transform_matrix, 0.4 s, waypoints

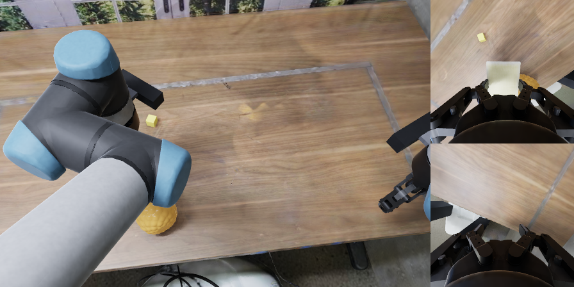R 320 -385 142, -1 0 -100, 39 -92 -1, 85. L 487 124 130, 0 0 -100, -68 -73 0, 70. Camera 149 2 756, 47 -7 -88, -14 -99 1
right matrix: 0.920 0.393 -0.006 0.320 0.393 -0.920 0.005 -0.385 -0.004 -0.006 -1.000 0.142; gripper: 0.085
left matrix: 0.734 -0.679 0.003 0.487 -0.679 -0.734 -0.003 0.124 0.004 0.001 -1.000 0.130; gripper: 0.070

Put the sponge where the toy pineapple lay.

right matrix: 0.921 0.390 0.000 0.321 0.390 -0.921 -0.002 -0.399 0.000 0.002 -1.000 0.145
left matrix: 0.735 -0.679 0.006 0.552 -0.679 -0.735 -0.003 -0.039 0.006 -0.002 -1.000 0.126
